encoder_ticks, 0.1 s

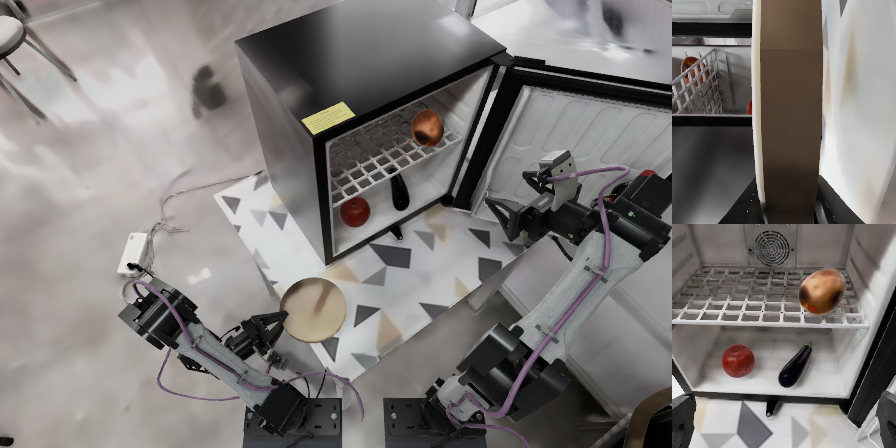R joints -45 89 100 -77 -71 -64, 321 -254 402, 77 56 -30, 59 -81 -1, 90. L joints 57 145 50 -85 70 -91, 211 184 53, 61 -80 1, -1 -2 -100, 20. Camera -94 37 962, 53 2 -85, 0 -100 -2
1531,3062,3188,1175,1244,1323,90,2696,3701,2615,1079,2849,1017,20

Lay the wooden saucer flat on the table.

1531,3062,3188,1175,1244,1323,90,2692,3726,2633,1097,2825,1026,0
